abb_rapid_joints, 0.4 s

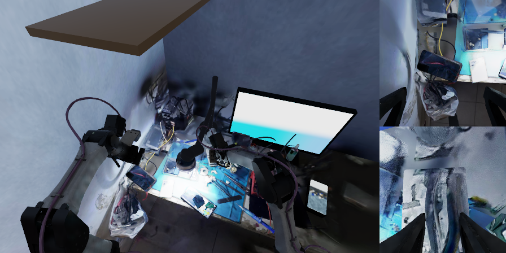R joints 26 126 85 -19 13 20, 482 -113 45, 54 1 -84, 4 -100 2, 39. L joints -4 86 83 -63 5 11, 343 275 240, 39 -11 -91, -26 -96 0, 90. Camera -95 20 879, 69 2 -72, 2 -100 -1
T_ROB_R: MoveAbsJ [26.5,125.8,85.3,-19.5,13.3,20.2], vmax, fine, tool0;
T_ROB_R: g_MoveTo 39.0;
T_ROB_L: MoveAbsJ [-3.7,85.7,82.6,-63.3,4.6,10.8], vmax, fine, tool0;
T_ROB_L: g_MoveTo 89.6;

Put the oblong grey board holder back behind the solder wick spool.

T_ROB_R: MoveAbsJ [26.7,127.9,83.4,-8.8,15.5,20.1], vmax, fine, tool0;
T_ROB_R: g_MoveTo 18.8;
